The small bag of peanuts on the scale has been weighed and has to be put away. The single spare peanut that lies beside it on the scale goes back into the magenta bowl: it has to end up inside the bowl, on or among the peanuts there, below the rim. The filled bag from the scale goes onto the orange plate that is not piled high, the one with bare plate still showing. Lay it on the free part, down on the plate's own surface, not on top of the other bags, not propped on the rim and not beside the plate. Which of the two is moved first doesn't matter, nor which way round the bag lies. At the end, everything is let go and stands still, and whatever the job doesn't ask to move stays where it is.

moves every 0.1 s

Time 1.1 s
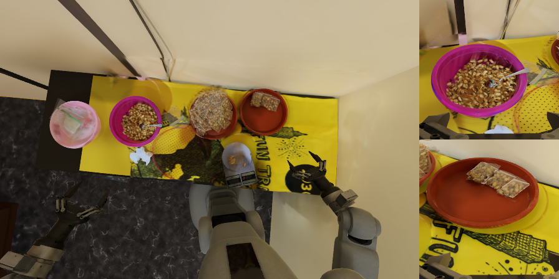C586 R599682249471560575592497539102e612640106 L401645224523561576596499471102e422609085

R491501502501497501500e501504504
R468504508502489504500e504515514
R438507513503479506500e509528529
R416509511504469507500e512537543
R404511503504462506500e513540553
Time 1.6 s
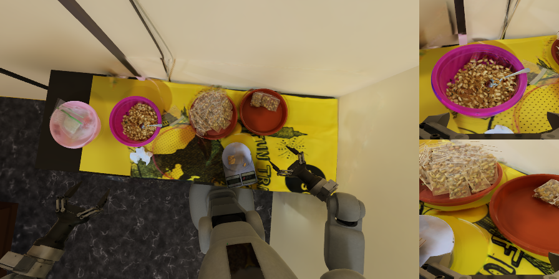C586 R576684252447555564577501563102e615648115 L401645224523561576596499471102e422609085

R408515492504459503500e513537560
R420518481503459499500e513531561
R441521476501463496500e511523557
R462518478500471495500e509515547
R481513487500482496500e506508529
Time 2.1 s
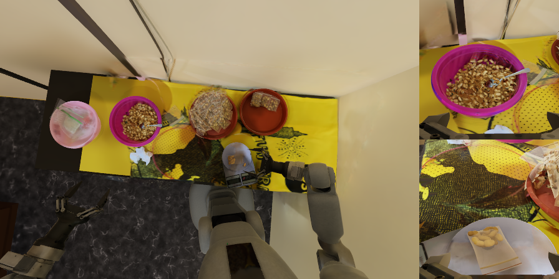C586 R540694241419556517518498598102e621662143 L401645224523561576596499471102e422609085

R494505496500493498500e502503512
hold
hold
hold
hold
R493505501500500500486
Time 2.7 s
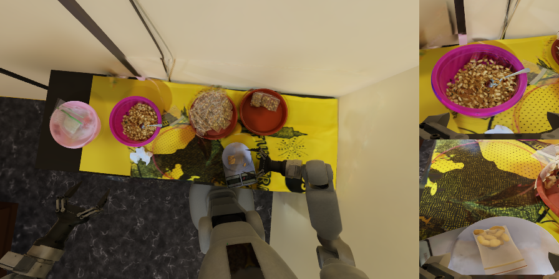C586 R539695241419557514515497599101e621663146 L401645224523561576596499471102e422609085

R485509502500500500486
R480512501500500501490e508497506
R481512502e511496508
R485515499
R484513501
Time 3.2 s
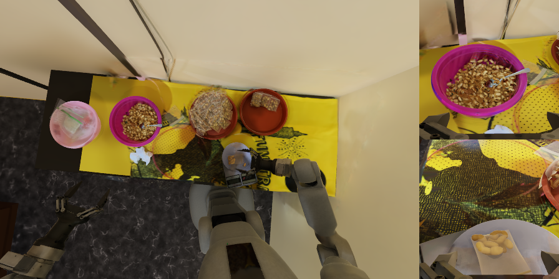C586 R531701241419557514515497599089e622663149 L401645224523561576596499471102e422609085

R487510501
R490508501e501501504
R495504501500500500460e504499503
R498502500500500500460
R501503501500500500460
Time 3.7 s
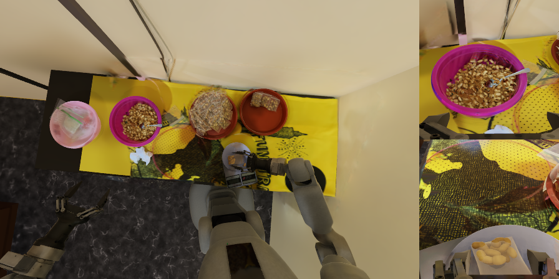C586 R527703242418555513514497599055e622664150 L401645224523561576596499471102e422609085

R502505501500500499465
R503505501500501499477
R503505500500501499479
R503505500499501499479
R503505500499501499479
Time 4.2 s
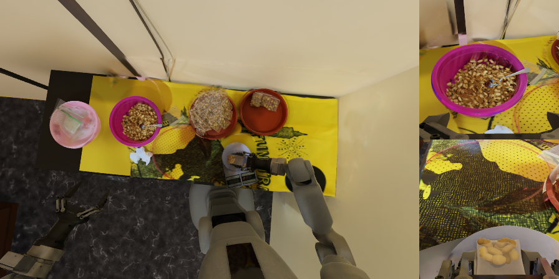C586 R527703242418555514514497599047e622664150 L401645224523561576596499471102e422609085

R503498500
R503490500
R502482500
R499477500501499502490
R498476500
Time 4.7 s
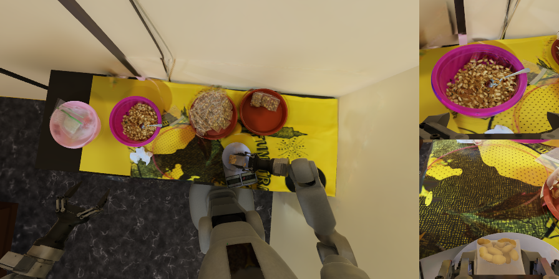C586 R528697242418556514515498599047e623663151 L401645224523561576596499471102e422609085

R499478501e511494505
R498484501e510495504
R499493500
R498496499
R498497499
R498497499
R498496499
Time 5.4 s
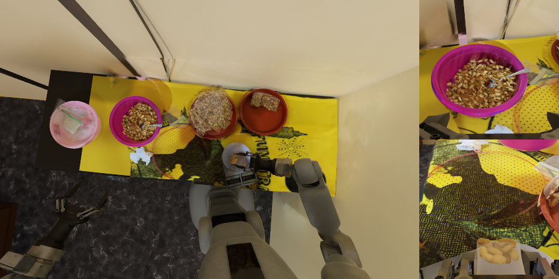C586 R528693242418556514515498599047e625662152 L401645224523561576596499471102e422609085

R498497499
hold
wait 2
R507502521501506500490e495503502
R529506572503521501490e485511510
R562511624503538502490e474519521
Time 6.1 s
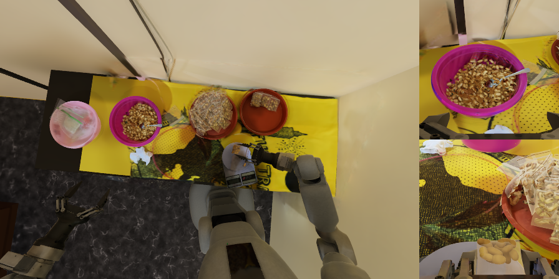C586 R535694261422554532534495594047e622665155 L401645224523561576596499471102e422609085

R588515639501546503490e468522529
R592516617500542504490e468519529
R567513572499528504490e477512521
R530508529498512502490e490505510
R507503507499503501490
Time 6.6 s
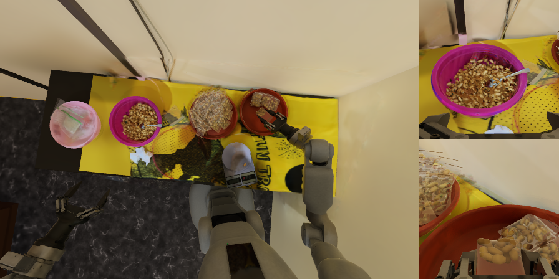C586 R565698301444551565575497566047e611671164 L401645224523561576596499471102e422609085

R501501501
R502501500
R502501500
R502502500
R501502500
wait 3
R500509500499500499490
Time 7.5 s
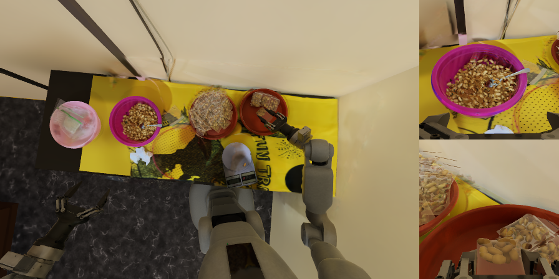C586 R565699302444551566575497566047e611671164 L401645224523561576596499471102e422609085

R500517499498500498490
R498521498498500498490
R498520499498500499490
R498518499
R499514499
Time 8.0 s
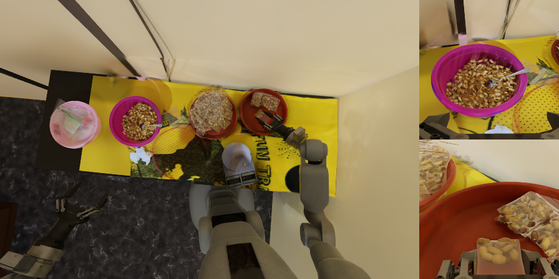C586 R565708301445554564575498566047e610672164 L401645224523561576596499471102e422609085

R499507500500499499520
R499503500500499499520
R499500500500500500517
R499499501500500500505
hold
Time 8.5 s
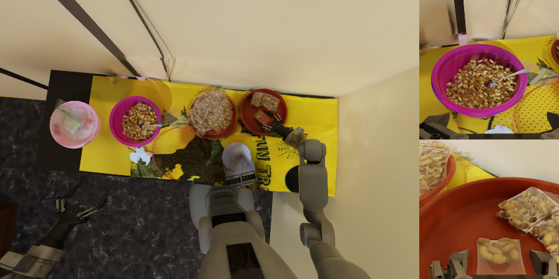C586 R565709301446554564575497566066e610672164 L401645224523561576596499471102e422609085

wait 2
R500490499
R501479498
R505473495502500501500
R508474492
R511480487502500501500
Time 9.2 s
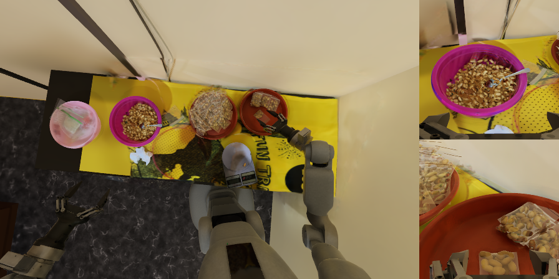C586 R567700299445553565575498566066e612671162 L401645224523561576596499471102e422609085

R512480486503500502500
R508490490
R504496497
hold
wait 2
L501500502e498499501
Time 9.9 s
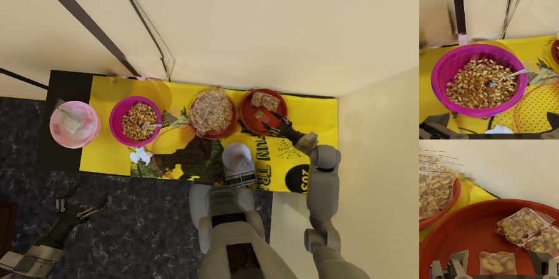C586 R569696296444551566575498566066e613670158 L401645224523561576596499471102e421609085

L504499508500502501500e493497504
L509499517501504501500e485495510
L515499526501505502500e478492515
L520500532501506503500e473489520
L528500537501508503500e468487526
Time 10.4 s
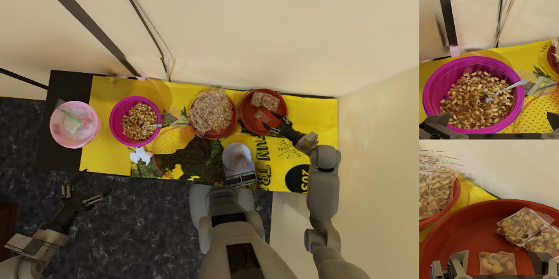C586 R569696296444551566575497566066e613670158 L407644236527561575593503464102e411605093

L535501541501509502500e464485533
L543503544501510502500e462484540
L551506544501511502500e462483547
L560509543500511501500e463482554
L567513539499511501500e466483561
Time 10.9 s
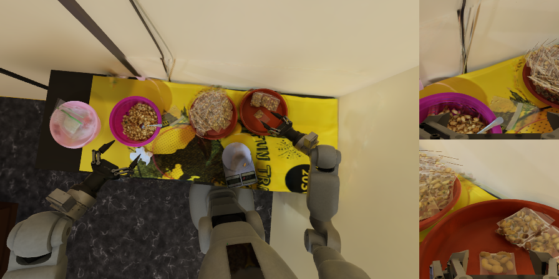C586 R569696296444551566575497566066e613670158 L431646260537560570586507449102e393597116

L574517534499512501500e470484566
L579521527498512500500e476485571
L583525518497511500500e482487575
L584528509496511500500e489490577
L586530500495511500500e497493579
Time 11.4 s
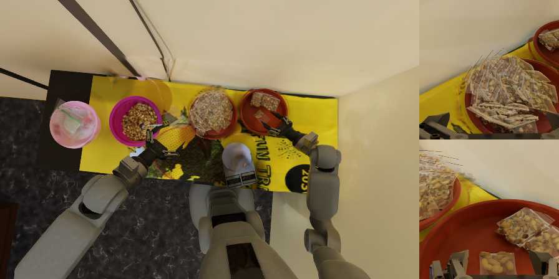C586 R569696296444551566575497566066e613670158 L472658271549563559575504434102e383590154

L584532492495510501500e504495580
L580534482494509502500e512497578
L576535473493509502500e519500575
L570535466494509503500e524503571
L562534461494508504500e529505565
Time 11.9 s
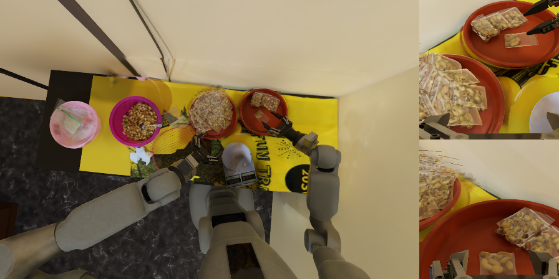C586 R569696296444551566575497566066e613670158 L510675261554571545564500423102e391590192

L556533456493508504500e533507560
L548529456494508505500e535508553
L539527457496507505500e536508546
L533523458496506505500e535508539
L525521461496506505500e533508533
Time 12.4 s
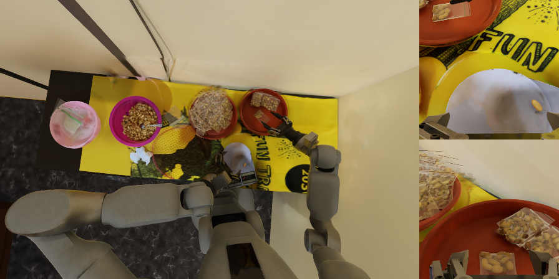C586 R569696296444551566575497566066e613670158 L531689240552579532555498416102e408594217

L520516467498505504500e529507526
L514513473498504504500e524506520
L510509478498503503500e518505514
L505505488e510502507
L502502494e503501503
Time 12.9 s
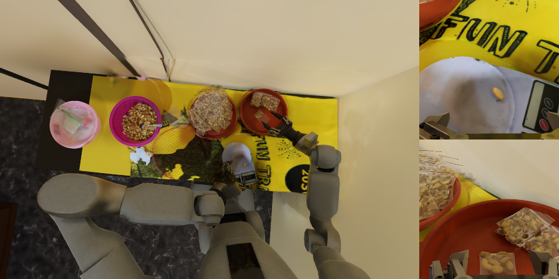C586 R569696296444551566575497566066e613670158 L537694230549582528551499414102e418596226

L501501498
hold
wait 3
L504503502500499500460
L508507505500497500460
L511508507500496500460e524493516
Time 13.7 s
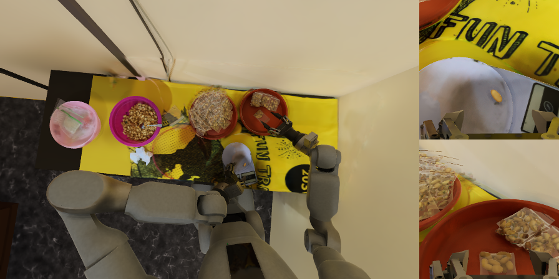C586 R569696296444551566575497566066e613670158 L539696231549583529553498415068e421597228

L507505505500497500460e523482516
L504506507501498500466
L505510506501497500478
L508511506500497500491e525492513
L506507504e526482514
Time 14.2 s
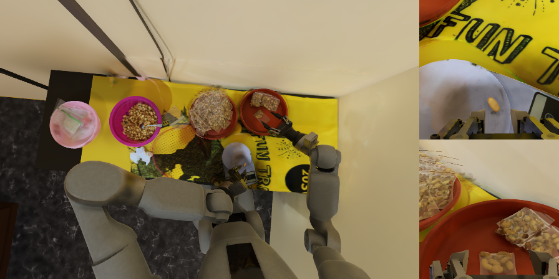C586 R569696296444551566575497566066e613670158 L543699233548582531557498418028e432594234

L504507508
L504512505501499501500
L504510504e517496507
L503507503e516491507
L502506505
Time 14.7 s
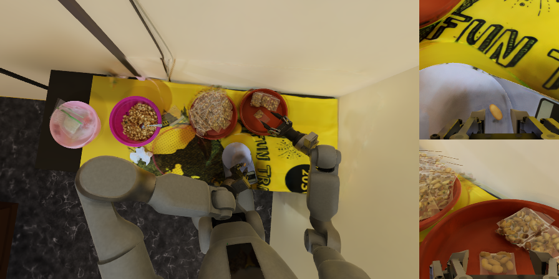C586 R569696296444551566575497566066e613670158 L546703235547582532558499418027e439590237

L500506503500500500473
L498505501499500501473
L495505501499499502483e503498501
L495504501500499502492
L495504501500500501492
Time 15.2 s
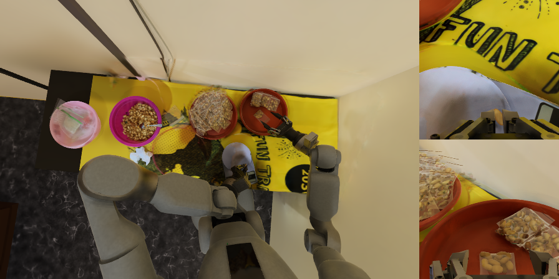C586 R569696296444551566575497566066e613670158 L547703235548582532558498418009e440590238

L495504500500500501492
L495498500
L495493501
L497487501
L498484501
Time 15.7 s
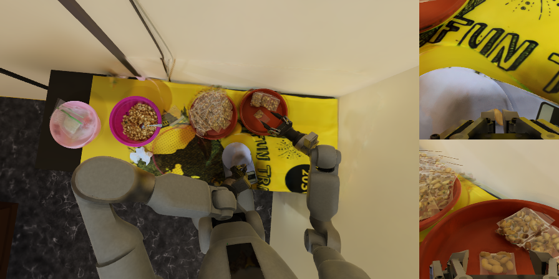C586 R569696296444551566575497566066e613670158 L545700235547582532558499419009e439587237

L497484501e497483498
L497485501e497483498
L499490500
L498490499
L497487500
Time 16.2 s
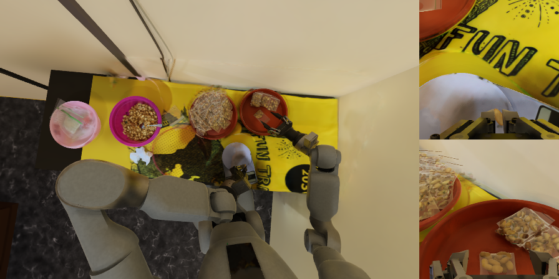C586 R569696296444551566575497566066e613670158 L544694235547582532558499419009e438581236

L497484501501500499492
L498490500
L497490500
L497487502
L496485502
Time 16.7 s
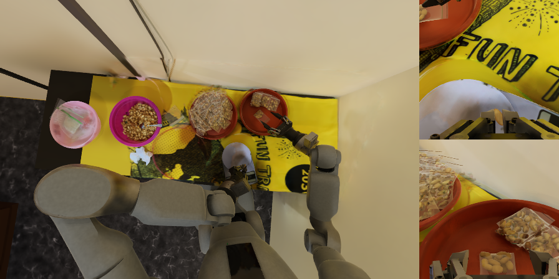C586 R569696296444551566575497566066e613670158 L542688236547582533558499419009e434577234

L498491500
L500496500
hold
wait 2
L494499510501498500492e493499497
L476498536503490500492e480497490
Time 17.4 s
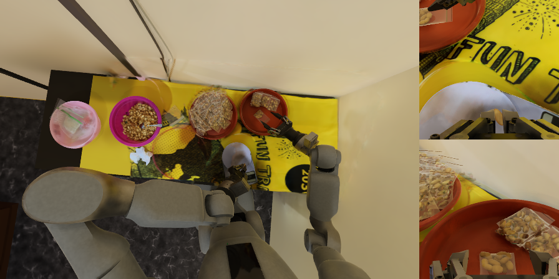C586 R569696296444551566575497566066e613670158 L540686239546581535561500420009e430575231

L449495570505479501492e464494479
L420490596506470502492e452492468
L391484608507463502492e444492457
L363480605507459501492e441495447
L412487560505475500492e465498466
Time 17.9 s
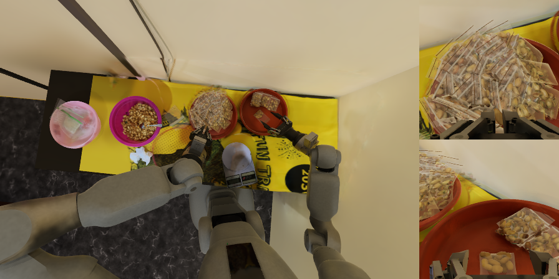C586 R569696296444551566575497566066e613670158 L492680283517577561593507465009e406573213

L401486548504473500492e468501462
L362482546504464498492e459504444
L393486534504473499492e471503458
L400490515503475499492e477506460
L378490505503469496492e474511448
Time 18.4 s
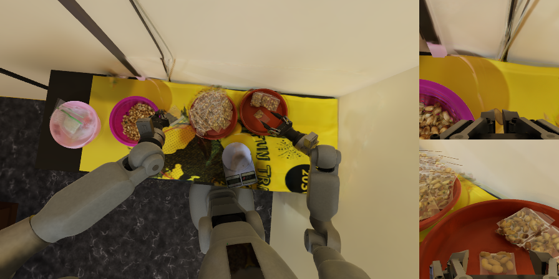C586 R569696296444551566575497566066e613670158 L438673298487574567599504514009e392574192

L363491498504466496492e474513442
L400497488502475497492e484512456
L441499489501485498492e492508474
L476499496501494499492e497503489
L495499500
